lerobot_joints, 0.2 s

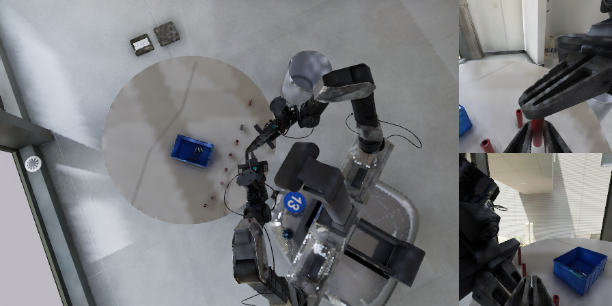R joints 33 94 -39 -54 31 -28, 348 -39 559, 36 90 -24, 93 -37 -2, 3. L joints -54 104 -50 -45 11 21, 344 -36 524, 55 -68 -49, -78 -63 1, 11. Camera 313 165 1508, 9 -16 -98, -86 -51 0
{"right_j1.pos": 32.9, "right_j2.pos": 93.8, "right_j3.pos": -38.5, "right_j4.pos": -53.7, "right_j5.pos": 31.3, "right_j6.pos": -28.3, "right_grip.pos": 3, "left_j1.pos": -54.2, "left_j2.pos": 103.9, "left_j3.pos": -50.4, "left_j4.pos": -44.6, "left_j5.pos": 10.7, "left_j6.pos": 21.0, "left_grip.pos": 11}

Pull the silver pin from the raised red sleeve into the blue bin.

{"right_j1.pos": 33.4, "right_j2.pos": 92.2, "right_j3.pos": -38.6, "right_j4.pos": -54.2, "right_j5.pos": 31.5, "right_j6.pos": -28.3, "right_grip.pos": 0, "left_j1.pos": -54.1, "left_j2.pos": 104.0, "left_j3.pos": -51.0, "left_j4.pos": -43.4, "left_j5.pos": 11.6, "left_j6.pos": 21.0, "left_grip.pos": 0}
